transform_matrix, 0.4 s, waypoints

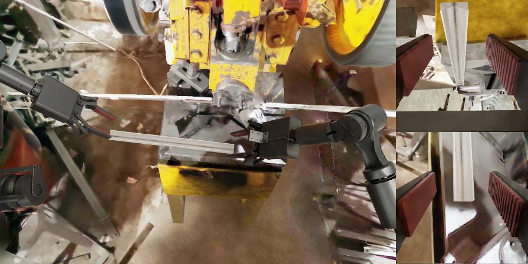R 455 -88 65, 27 58 -77, 96 -9 27, 55. L 499 283 50, -2 -71 -71, 100 -7 3, 54. Camera -16 -18 935, 50 4 -86, 7 -100 0
right matrix: -0.087 0.960 0.267 0.455 0.808 -0.089 0.582 -0.088 0.582 0.267 -0.768 0.065; gripper: 0.055
left matrix: 0.070 0.997 -0.022 0.499 0.705 -0.065 -0.706 0.283 -0.706 0.034 -0.708 0.050; gripper: 0.054

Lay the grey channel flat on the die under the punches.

right matrix: -0.160 0.909 0.386 0.472 0.903 -0.023 0.429 -0.066 0.399 0.417 -0.817 0.032; gripper: 0.057
left matrix: 0.045 0.998 -0.040 0.492 0.697 -0.060 -0.715 0.257 -0.716 0.004 -0.698 0.020; gripper: 0.056
